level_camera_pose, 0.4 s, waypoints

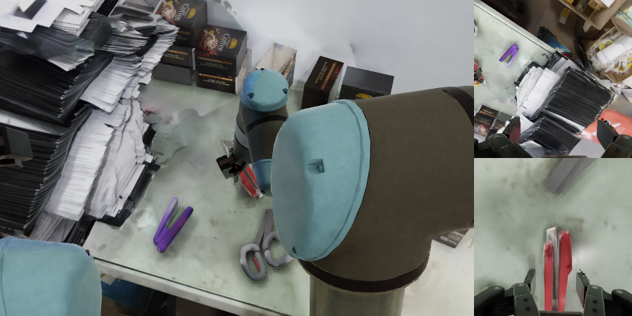R 19 872 620, -9 98 18, -91 0 -42, 50. L -292 453 327, -11 86 50, -96 3 -27, 88. Camera 893, 0 80 60, 100 0 0
R505718405491598518409500458050 L427613332489586550404503473088

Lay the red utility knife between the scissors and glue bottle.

R505718405491598518409500458010
